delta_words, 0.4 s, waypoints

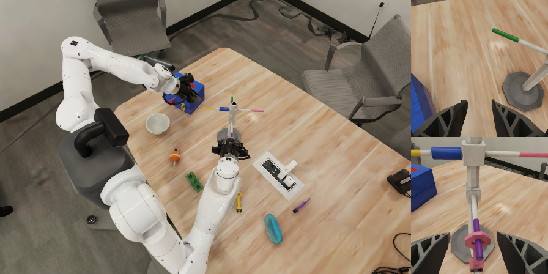R 105 932 535, 13 46 88, 99 -3 -13, 50. L -41 907 763, 63 74 25, 42 -6 -90, 25. Camera 1146, 0 86 51, 100 0 0

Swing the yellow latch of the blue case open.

R right 7 down 36 near 50 tipnear 2 ccw 4 tipleft 2 open 1 L left 36 down 46 away 13 tipaway 5 ccw 10 tipleft 6 close 1
